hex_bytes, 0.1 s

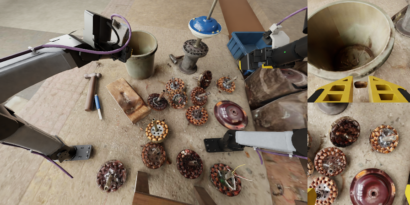R 423 302 332, -2 89 46, 100 -1 7, 93. L -118 334 451, 37 53 76, 88 6 -47, 13. Camera 617, 2 89 46, 100 -3 0

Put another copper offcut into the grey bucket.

80080080080080080000088E7CD87A7FB8077F3FFF
